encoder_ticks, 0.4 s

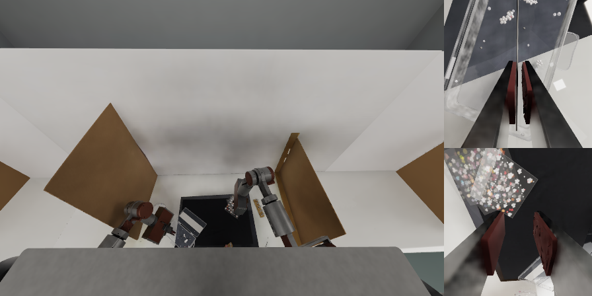R joints 115 -102 -105 -71 3 95 113, 379 -89 130, 1 14 -99, -100 8 0, 25. L joints -76 -92 107 -97 -19 85 94, 262 258 25, -13 -40 -91, -95 31 0, 4. Torso joints 252. Base. Camera 63 -3 970, 66 -1 -75, -1 -100 1
3354,891,858,1235,2087,3132,3336,25,1179,1000,3264,948,1829,3017,3117,4,252,0,0,2048

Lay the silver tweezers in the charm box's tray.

3354,891,858,1235,2087,3132,3336,25,1171,1000,3264,961,1825,3017,3120,19,252,0,0,2048
